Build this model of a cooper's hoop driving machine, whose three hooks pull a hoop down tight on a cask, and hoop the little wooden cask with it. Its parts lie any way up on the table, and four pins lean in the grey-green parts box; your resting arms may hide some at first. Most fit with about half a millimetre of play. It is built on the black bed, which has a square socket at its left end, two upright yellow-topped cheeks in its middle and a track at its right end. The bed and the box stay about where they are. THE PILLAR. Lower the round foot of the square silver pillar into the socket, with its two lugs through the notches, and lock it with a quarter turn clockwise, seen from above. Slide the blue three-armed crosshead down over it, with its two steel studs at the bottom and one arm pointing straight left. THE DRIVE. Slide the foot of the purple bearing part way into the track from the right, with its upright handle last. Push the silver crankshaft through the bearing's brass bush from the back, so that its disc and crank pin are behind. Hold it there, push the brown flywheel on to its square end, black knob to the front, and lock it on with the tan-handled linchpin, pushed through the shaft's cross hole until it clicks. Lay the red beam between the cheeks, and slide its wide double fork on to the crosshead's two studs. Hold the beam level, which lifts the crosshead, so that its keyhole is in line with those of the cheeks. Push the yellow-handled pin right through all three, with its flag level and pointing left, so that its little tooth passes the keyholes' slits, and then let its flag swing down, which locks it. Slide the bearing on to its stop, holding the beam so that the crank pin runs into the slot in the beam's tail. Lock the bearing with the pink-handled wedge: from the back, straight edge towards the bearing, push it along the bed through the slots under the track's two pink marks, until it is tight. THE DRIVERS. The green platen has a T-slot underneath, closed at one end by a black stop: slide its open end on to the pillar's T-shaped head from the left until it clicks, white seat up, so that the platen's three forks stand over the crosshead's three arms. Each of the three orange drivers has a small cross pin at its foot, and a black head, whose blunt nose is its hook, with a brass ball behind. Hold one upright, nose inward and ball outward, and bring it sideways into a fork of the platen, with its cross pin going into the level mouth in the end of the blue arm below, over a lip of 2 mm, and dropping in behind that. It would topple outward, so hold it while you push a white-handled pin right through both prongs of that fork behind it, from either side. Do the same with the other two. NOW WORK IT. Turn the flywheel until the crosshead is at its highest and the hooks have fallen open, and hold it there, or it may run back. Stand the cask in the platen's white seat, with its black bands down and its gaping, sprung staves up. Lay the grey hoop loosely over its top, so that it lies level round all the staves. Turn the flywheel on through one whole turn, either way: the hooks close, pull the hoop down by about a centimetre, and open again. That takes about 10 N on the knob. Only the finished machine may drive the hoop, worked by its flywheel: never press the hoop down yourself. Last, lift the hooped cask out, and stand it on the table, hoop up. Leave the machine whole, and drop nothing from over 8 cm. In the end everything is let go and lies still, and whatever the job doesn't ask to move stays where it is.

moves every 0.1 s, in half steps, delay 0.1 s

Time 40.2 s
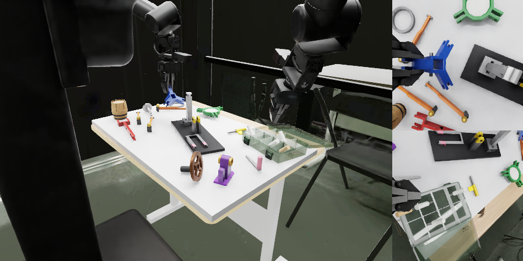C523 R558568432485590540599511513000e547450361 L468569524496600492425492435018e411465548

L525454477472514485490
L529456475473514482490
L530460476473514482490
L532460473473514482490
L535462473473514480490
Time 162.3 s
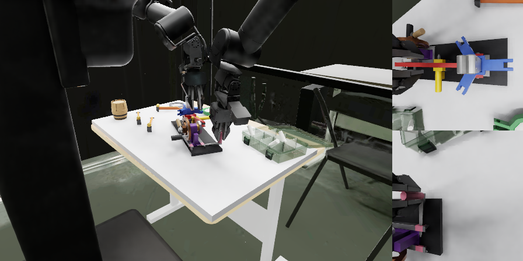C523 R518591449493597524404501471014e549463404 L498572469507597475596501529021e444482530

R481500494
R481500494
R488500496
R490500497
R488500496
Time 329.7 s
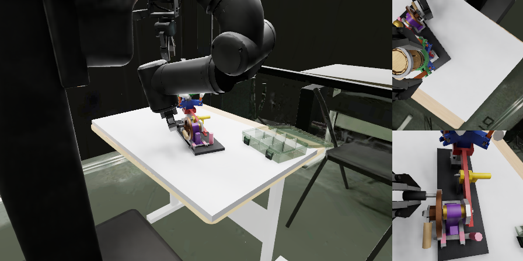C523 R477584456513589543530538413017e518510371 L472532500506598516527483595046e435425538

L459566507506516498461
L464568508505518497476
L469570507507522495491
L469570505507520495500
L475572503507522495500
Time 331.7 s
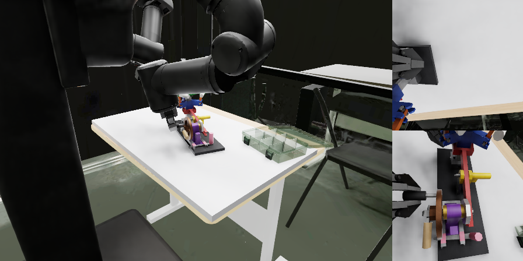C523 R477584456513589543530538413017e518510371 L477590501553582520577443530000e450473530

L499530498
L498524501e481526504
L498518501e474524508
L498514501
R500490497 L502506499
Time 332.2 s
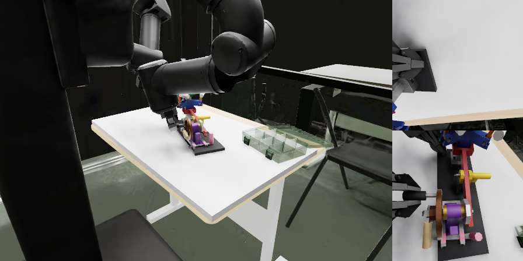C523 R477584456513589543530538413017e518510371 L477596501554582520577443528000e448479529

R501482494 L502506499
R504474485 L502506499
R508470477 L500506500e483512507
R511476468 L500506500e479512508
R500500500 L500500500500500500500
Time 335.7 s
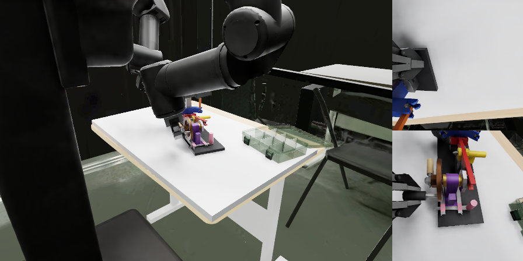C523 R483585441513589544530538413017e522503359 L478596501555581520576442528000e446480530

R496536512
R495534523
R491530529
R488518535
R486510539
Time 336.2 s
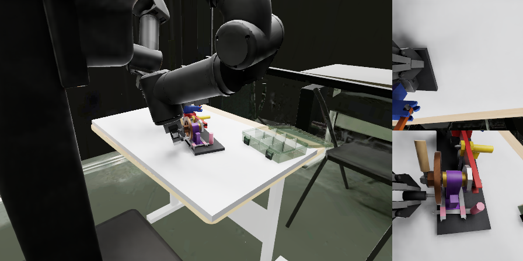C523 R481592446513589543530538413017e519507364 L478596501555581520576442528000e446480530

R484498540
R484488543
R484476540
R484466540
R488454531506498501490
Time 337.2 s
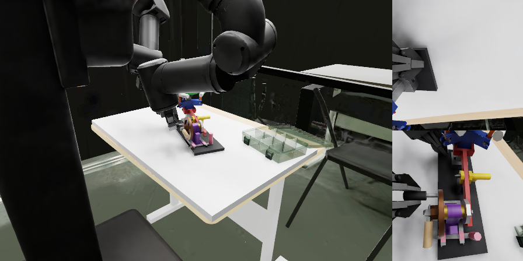C523 R477582456512589543531538413017e519510371 L478596501555581520576442528000e446480530

hold
hold
R501496502 L498474501500502503500
R500494500503502500490 L498448501
R500494500 L493432500495504486500
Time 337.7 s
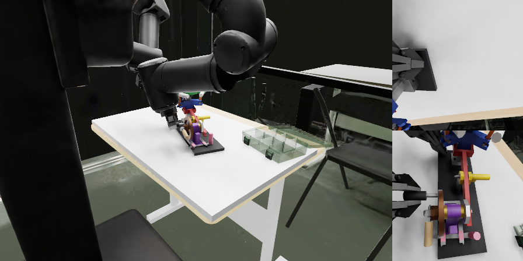C523 R477582456512589543531538413017e519509371 L477593501553582520578443527000e445478531

R502496499 L483428497489508471500
R500496500 L470430499489508474500
L476428500490506475500
L486432498491506477500
L486432500491506484540
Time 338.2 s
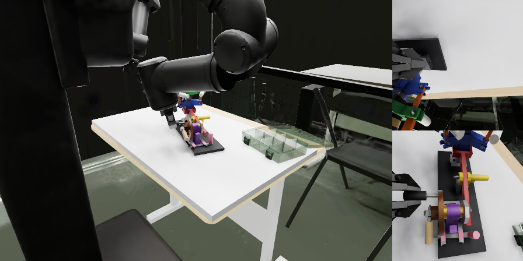C523 R477581455513589544530539413017e519509370 L473576502570571510566430528000e437467540

L492426499492506486540
L496422501492504486540
L498422497494504492540
L502420499495504496540
L506418498493504497540
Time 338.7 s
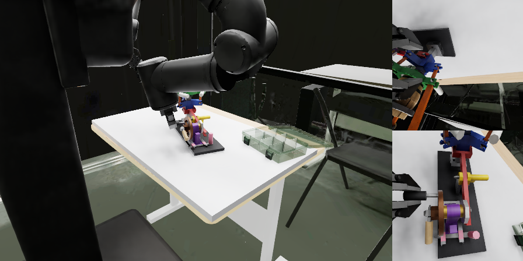C523 R477581455513589544530539413017e519509370 L470558502576565503561427530059e430452545

L509420499495504503532
L513420498496504508518
L518416497497504510508
L522418497499502513500
L528418495500502517500
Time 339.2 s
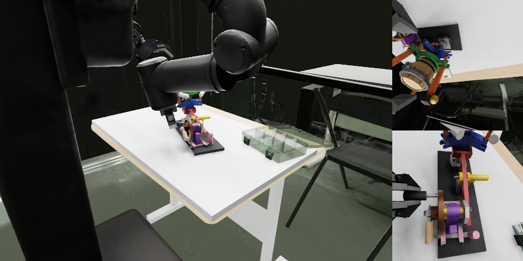C523 R477581455513589544530539413017e519509370 L470541502569572499569434531098e425427542

L531422493499504516500e487382443
L540424491499506520500e494384429
L543428492502504528500
L541446493504504512500
L545466488502506513500
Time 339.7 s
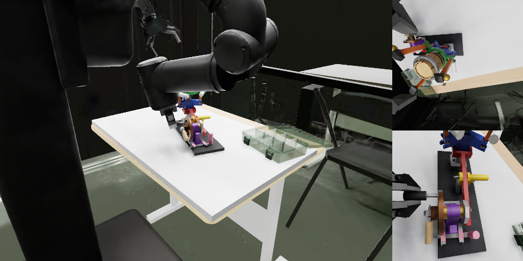C523 R477581455513589544530539413017e519509370 L476525501551586498582452532098e424401528

L545482483501504529500
L562492481504506529500
L554512479504504529500
L530514484501504519500e544522500
L521516485502504516500e532532514
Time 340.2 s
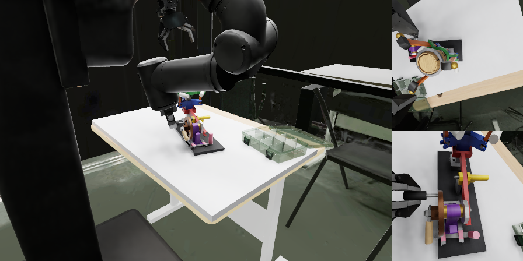C523 R477581455513589544530539413017e519509370 L486524499527596499592474530098e436397517

L516522484499502520500
L520522483499502520500
L513514491501502512500
L510510490501502509500e515534524
L506512491501502512500e512542531
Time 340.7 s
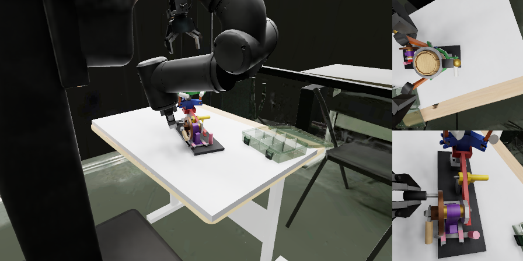C523 R477581455513589544530539413017e519509370 L489528497512599500595489530098e444402517

L513514484497502510500
L511514488500502510500
L509512491500502510500
L507512490500502510500e514536517
L507506493e505532521
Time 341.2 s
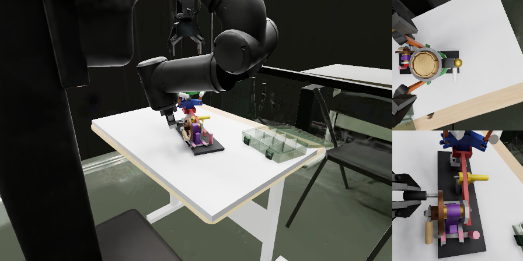C523 R477581455513589544530539413017e519509370 L490532497501600501595499530098e449409520

L505502487
L503498493
L504498495
L504498495
L504500495
L502500496
L502498496
L502498496
L502498496
L502498496
L502498496
L502500496
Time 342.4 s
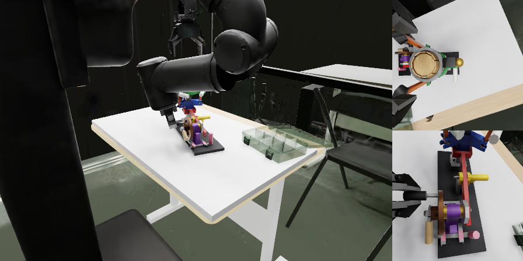C523 R477581455513589544530539413017e519509370 L490532496499600500596501530098e450413522

hold
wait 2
L502512499e504508502
L500534500e513524505
L496540501499498498500e516528506
L494524502e508516504
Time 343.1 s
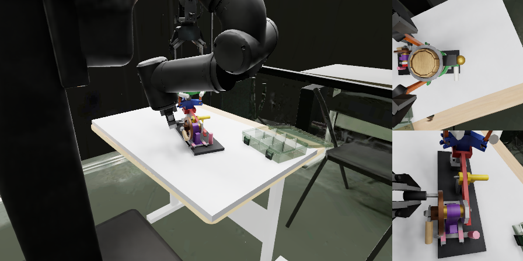C523 R477581455513589544530539413017e519509370 L491535495501600500596499529098e451414522

L496508501
hold
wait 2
L500524500
L500548500
L497550500e512558521
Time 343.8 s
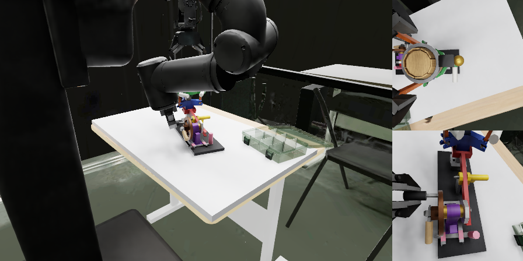C523 R477581455513589544530539413017e519509370 L491541495501600500595499530098e452418523

L497540500500498503500e504556527
L498520494497498502460
L499506496498500501460
L502500499499500498460
L502498499500500500460
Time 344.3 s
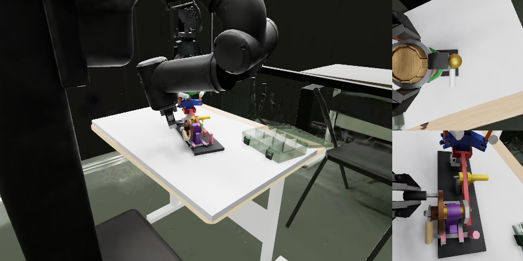C523 R477581455513589544530539413017e519509370 L490547496500600499595500531081e454427526

L502498499500500500460
L502498499500500500460
L502482499
L502466499
L504444499
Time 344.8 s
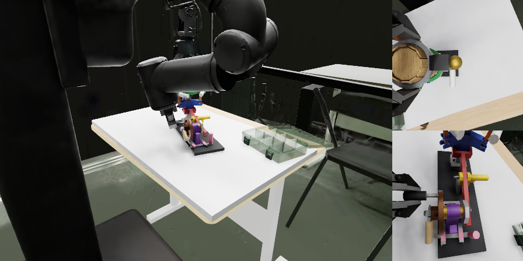C523 R477581455513589544530539413017e519509370 L490546495499600499595501531081e453425527

L504430499e465468513
L506422501e459466514
L508424497
L504422502500498497490
L502420506500492497490
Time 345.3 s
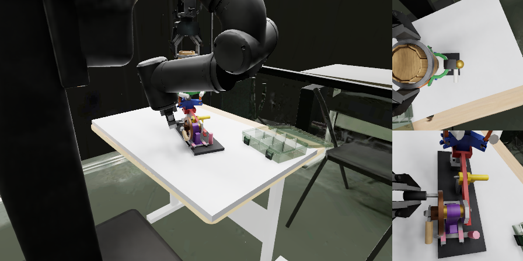C523 R477581455513589544530539413017e519509370 L490529495499600499595501531081e445416528

L498404511500488497490
L495392513500486497490
L492386523500484497490
L485386530500484497490
L476418542502486496490
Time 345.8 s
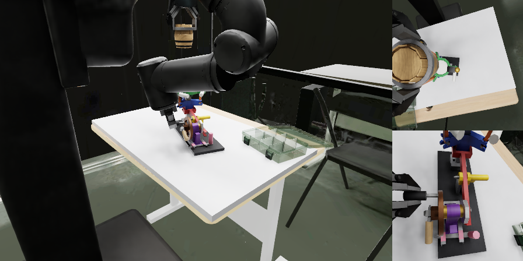C523 R477581455513589544530539413017e519509370 L487505499498600498590502543081e431404527

L469450549502488496490
L463470551502490499490
L466502549502490499490
L468534545500488500490
L464552543500488503490
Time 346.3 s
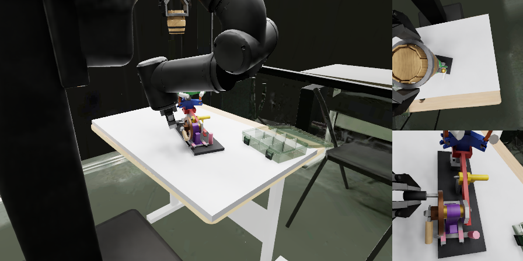C523 R477581455513589544530539413017e519509370 L479497511501600499586500551081e415402530

L477534526501492502490
L481540518500492500490
L482554523500492500490
L472568527498490504490
L483544517498494501490
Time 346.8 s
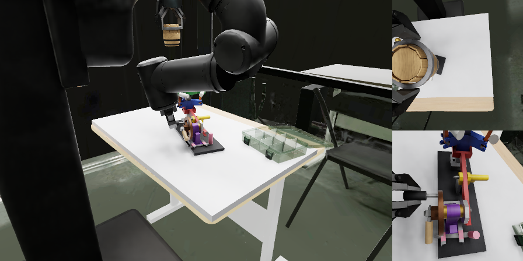C523 R477581455513589544530539413017e519509370 L474507517501600499582500558081e413407535

L485544513500492500490
L487556516502492499490
L478570518498490504490
L486546512498492501490
L490548510498492501490
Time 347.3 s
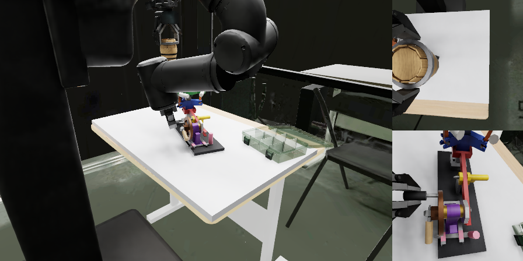C523 R477581455513589544530539413017e519509370 L470523523500600500577500564081e414416540

L489560512500490500490
L483574514500490503490
L487548506498494501490
L491548509498494501490
L494560512500490500490
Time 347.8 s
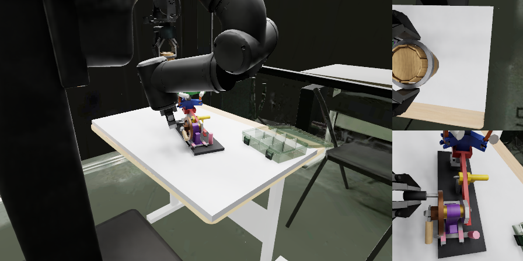C523 R477581455513589544530539413017e519509370 L467536525500600499573500569081e417424544

L486574512501488502490
L488548504498494501490
L491548504498494501490
L494560509500490500490
L489574508500490503490
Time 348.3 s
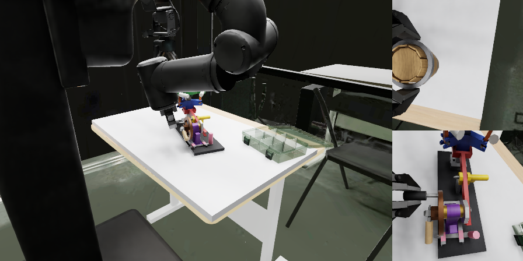C523 R477581455513589544530539413017e519509370 L466548528501600500568500573081e419432546

L492550503498494501490
L493550505500494500490
L497562507500492500490
L492570506498490501490
L495546503500494500490
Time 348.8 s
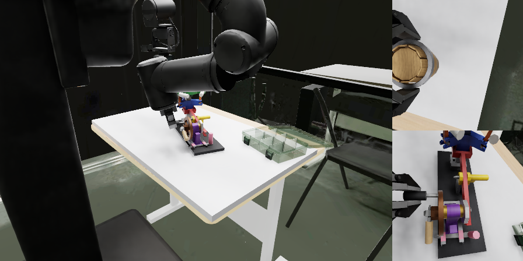C523 R477581455513589544530539413017e519509370 L464566530500600499561500579081e423444547

L497540502500494500490
L501540502
L498538501500494500490
L501530502
L502522499
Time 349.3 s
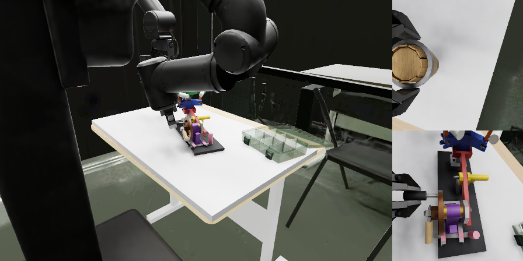C523 R477581455513589544530539413017e519509370 L463575531500600500557500582081e425451547

L503518500500498500490
L503516500
L504514499500498500490
L504514499
L504514499499496498490
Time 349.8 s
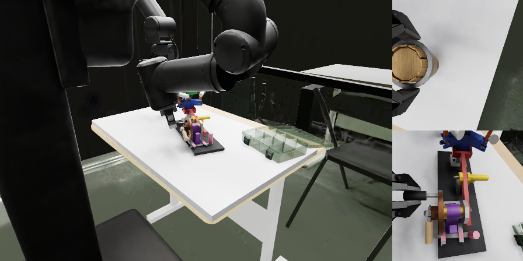C523 R477581455513589544530539413017e519509370 L462580531499600500556501583081e426454546

L504512499
L504506499
hold
L504498499
L504498499
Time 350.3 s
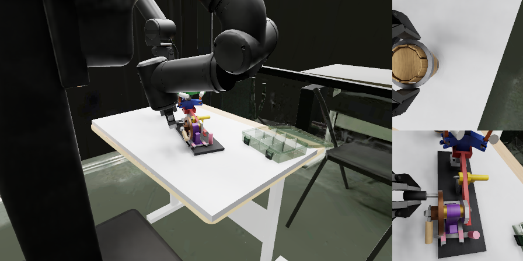C523 R477581455513589544530539413017e519509370 L462583531500600499554501584081e427456546

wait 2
L502512499
L500524500
L497526500
L498520501
R500500500500500500522 L498510501501500502519
R500500500500500500522 L498504501500500500519
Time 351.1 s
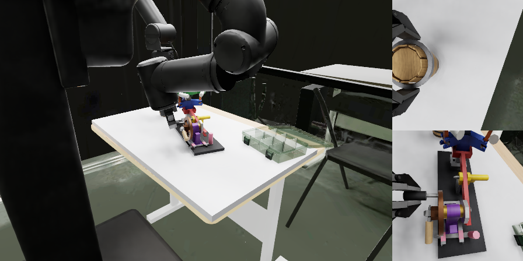C523 R477581455513589544530539413017e519509370 L463587531500600499554501584081e428459545

R500500500500500500519 L500502500500500500517
R503500500499500498506 L498502501500500500506
hold
hold
hold
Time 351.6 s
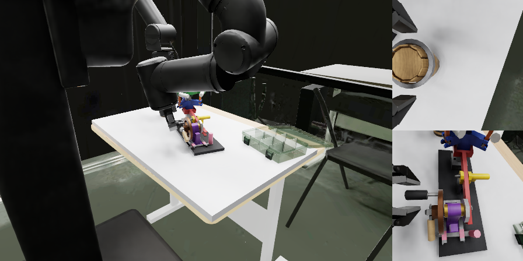C523 R477581455512589543530538413038e519509370 L463587531500600499554501584099e428459545

hold
R500490497 L498482501
R499480491 L498466501
R497470485 L501446502
R497466482 L498434501
R514464478 L500426503
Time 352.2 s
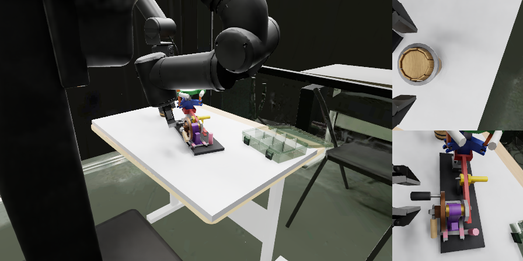C523 R476577453513589543531538413038e520508368 L463580531500600499554501584099e426455546

R532464475 L500426503
R532472480 L501454502
R521482488 L501484502
R513488491
R511490492
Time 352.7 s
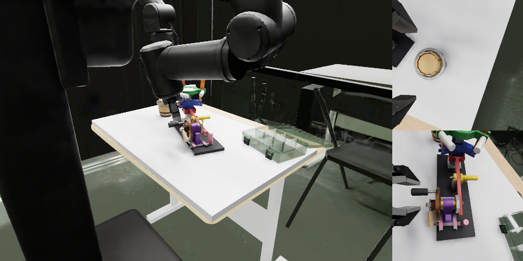C523 R481570449513589543530538413038e524503363 L463569531500600499554501584099e422447547

R510490493
R510490493
R511490492
R507494495
R503498498
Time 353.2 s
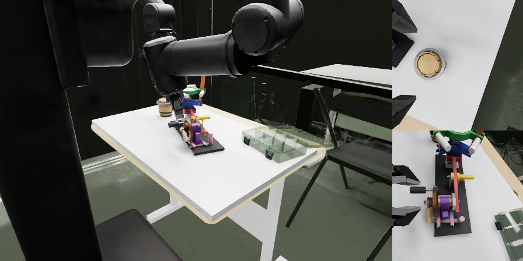C523 R483567447513589543530538413038e526500361 L463569531500600499554501584099e422447547

hold
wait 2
R517482510503510505500
R532466521506518508500
R547466543507522510462
R551476552508524511462
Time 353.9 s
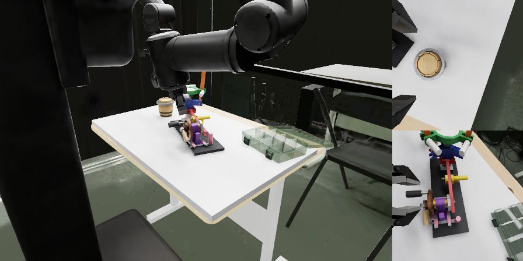C523 R487564449512589544521541411032e527499361 L463569531500600499554501584099e422447547

R538482544507518507474
R532490546506518508494
R535500556505522511500
R534496552507518507500
R529498551506516505500
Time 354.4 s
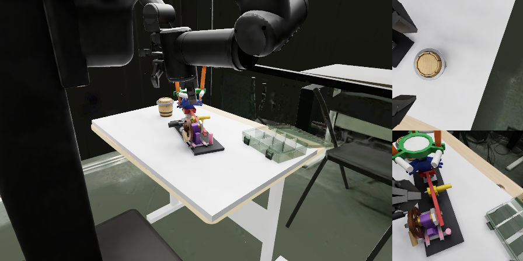C523 R496561461512588546501546411000e528501367 L463569531500600499554501584099e422447547

R528502556506520508500
R524498559506518508500
R518496546505514507500
R514496537504508502500
R510498535
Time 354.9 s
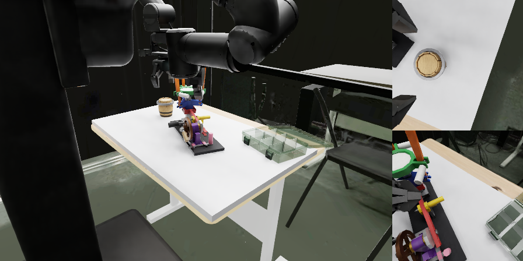C523 R502561473513587548487549414000e526504374 L463569531500600499554501584099e422447547

R508500526
R504498517
R504500512
R502500510
R501500494
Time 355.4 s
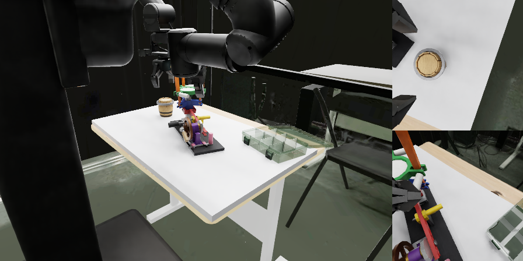C523 R503561478513587548486550414000e526505377 L463569531500600499554501584099e422447547

R498502480
R493504463
R490504458
R504486453498500501540
R521466451500500503540
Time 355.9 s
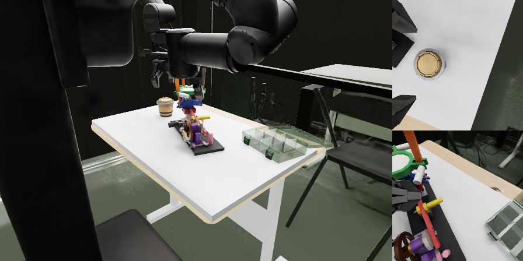C523 R502561471513587548486550414004e527503372 L463569531500600499554501584099e422447547

R533456453500500500540
R535454456502500499523
R519474475500500500510
R509490491
hold
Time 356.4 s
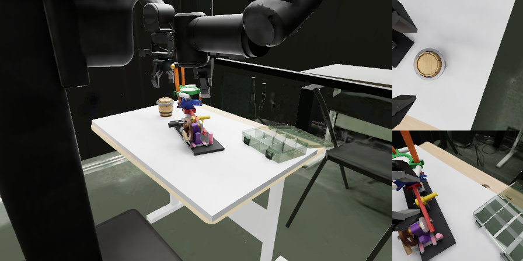C523 R508553462513587548486549414049e531495362 L463569531500600499554501584099e422447547

hold
hold
hold
hold
hold
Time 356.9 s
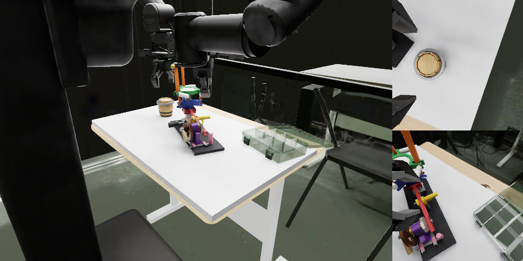C523 R508553462513587548486549414050e531495362 L463569531500600499554501584099e422447547

hold
hold
hold
hold
hold
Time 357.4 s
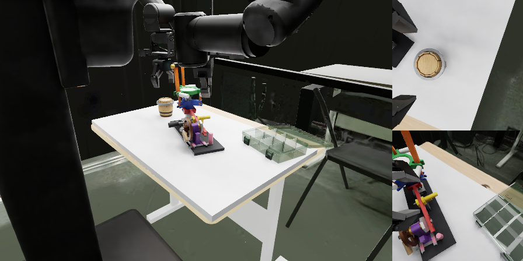C523 R508553462513587548486549414050e531495362 L463569531500600499554501584099e422447547

hold
hold
hold
hold
hold
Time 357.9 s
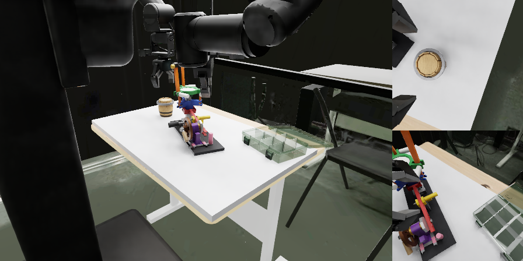C523 R508553462513587548486549414050e531495362 L463569531500600499554501584099e422447547

done
